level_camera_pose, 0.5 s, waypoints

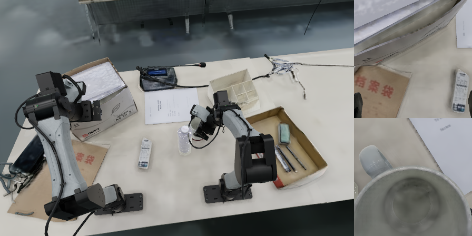R 85 858 440, -49 84 21, 41 1 91, 98. L -341 628 376, -5 88 46, 99 0 10, 98. Camera 942, -2 87 49, 100 2 0
R521715360451584521541501591098 L415657344495588546599500510098

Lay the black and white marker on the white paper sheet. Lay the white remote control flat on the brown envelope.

R530701356450579535544488589098 L425670340499591541600498506078
